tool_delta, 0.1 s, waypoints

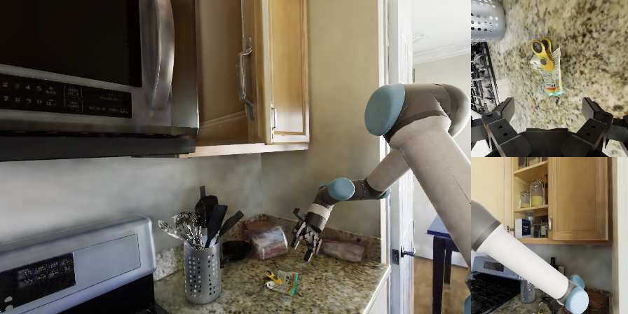R 222 396 853, -55 73 -40, 62 68 39, 85. Camera 497, 0 4 100, 100 3 0

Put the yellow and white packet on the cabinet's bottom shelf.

R510524512505502497500
